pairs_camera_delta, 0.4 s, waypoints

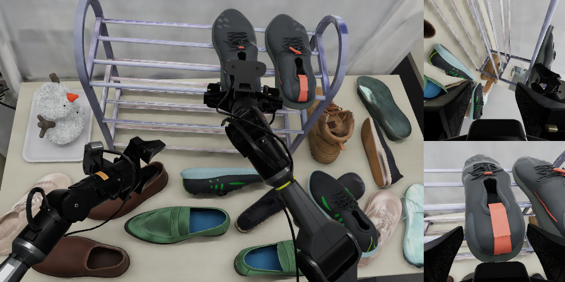R 68 -118 804, 4 -46 89, 100 8 -1, 99. L -127 37 779, 57 -34 74, 29 -77 -57, 68. Camera 1046, 9 -44 -90

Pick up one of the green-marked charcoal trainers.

R: position x=-5 y=-1 z=-11 rotation rx=+0.3 ry=-0.7 rz=-1.0 grip=+1 | L: position x=+0 y=+1 z=+1 rotation rx=-0.1 ry=-0.1 rz=-0.3 grip=+1
